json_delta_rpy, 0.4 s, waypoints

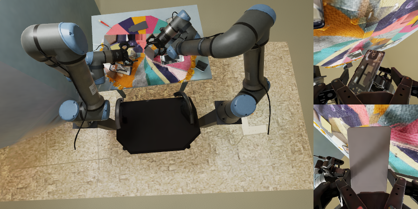R 398 36 105, -41 71 -58, -47 -71 -53, 79. L 397 124 102, 30 -86 -41, 92 16 35, 87. Camera -178 -7 1118, 22 0 -98, -3 -100 -1

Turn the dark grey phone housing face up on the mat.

{"right": {"position": {"x": 0.5, "y": 8.8, "z": 4.0}, "rotation": {"roll": 1.6, "pitch": 5.2, "yaw": -6.0}, "grip": 0.78}, "left": {"position": {"x": 1.4, "y": -9.0, "z": -4.6}, "rotation": {"roll": -2.0, "pitch": 1.2, "yaw": 1.5}}}
